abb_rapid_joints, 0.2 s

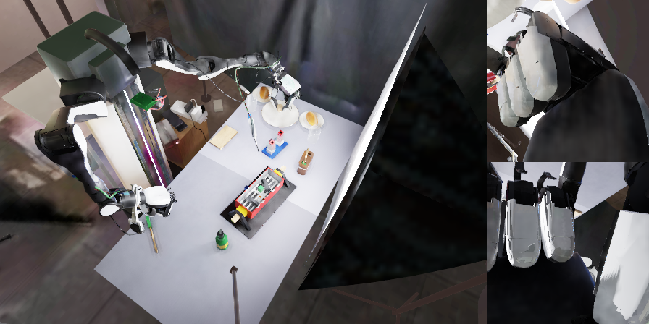R joints -85 -36 44 -21 64 -68, 257 -262 54, -27 19 -94, -58 -81 0, 39, tips 32 102 73, 35 37 78, 22 74 4, 40 70 -7, 51 71 -24. L joints -61 -17 98 -1 56 110, 428 441 82, -1 -86 -51, 100 0 -3, 24, tips 35 -94 82, 36 -42 83, 20 -70 21, 33 -71 6, 48 -69 -7. Camera 799 -554 1161, -28 49 -83, 87 50 0
T_ROB_R: MoveAbsJ [-84.9,-36.2,43.9,-20.9,64.1,-68.2], vmax, fine, tool0;
T_ROB_R: g_MoveTo 38.7;
T_ROB_R: Set_thumb [32.4,101.6,73.0];
T_ROB_R: Set_index [34.6,36.9,78.3];
T_ROB_R: Set_middle [22.3,74.3,4.5];
T_ROB_R: Set_ring [39.7,70.2,-7.0];
T_ROB_R: Set_little [51.3,71.3,-23.7];
T_ROB_L: MoveAbsJ [-61.3,-17.3,98.5,-1.0,56.4,109.5], vmax, fine, tool0;
T_ROB_L: g_MoveTo 24.4;
T_ROB_L: Set_thumb [35.4,-93.7,81.8];
T_ROB_L: Set_index [35.9,-42.2,83.2];
T_ROB_L: Set_middle [19.6,-69.9,20.8];
T_ROB_L: Set_ring [32.8,-70.7,6.2];
T_ROB_L: Set_little [47.8,-69.3,-7.2];

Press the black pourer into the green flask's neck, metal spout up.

T_ROB_R: g_MoveTo 45.6;
T_ROB_R: Set_thumb [32.5,101.1,72.9];
T_ROB_R: Set_index [34.6,37.3,78.2];
T_ROB_L: MoveAbsJ [-64.1,-16.4,100.8,-1.5,55.5,113.7], vmax, fine, tool0;
T_ROB_L: g_MoveTo 0.0;
T_ROB_L: Set_thumb [35.4,-93.9,81.8];
T_ROB_L: Set_index [35.9,-42.1,83.3];
